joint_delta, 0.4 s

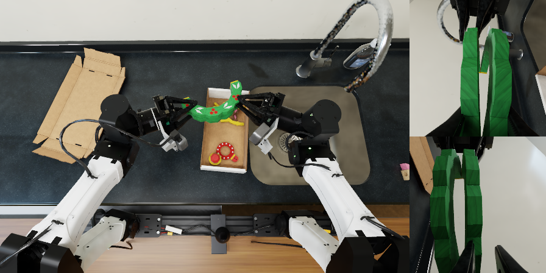R joints 2 74 35 39 -65 -83, 320 -89 267, 40 92 -1, 12 -4 99, 19. L joints -13 74 39 24 54 92, 315 37 252, 37 -92 -11, -16 5 -99, 30. Camera 90 1 780, 26 1 -96, 0 -100 -1

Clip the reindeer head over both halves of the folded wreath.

R449475481467442491501 L500499501505499500499
